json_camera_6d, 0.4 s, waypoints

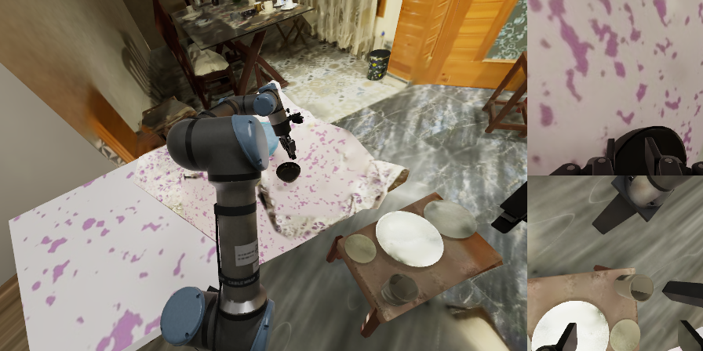R 451 91 380, -12 82 56, -95 8 -31, 87. L 132 -90 967, 38 84 39, 26 30 -92, 30. Camera 785, -20 -63 -75
{"right": {"position": [0.451, 0.091, 0.380], "rotation": [0.299, 0.571, -0.765, -0.947, 0.079, -0.312], "gripper": 0.087}, "left": {"position": [0.132, -0.090, 0.967], "rotation": [0.889, -0.446, 0.102, 0.258, 0.305, -0.917], "gripper": 0.030}}

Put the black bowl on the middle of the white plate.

{"right": {"position": [0.451, 0.091, 0.380], "rotation": [0.299, 0.571, -0.765, -0.947, 0.078, -0.312], "gripper": 0.088}, "left": {"position": [0.077, -0.090, 0.976], "rotation": [0.902, -0.417, 0.112, 0.263, 0.325, -0.909], "gripper": 0.030}}
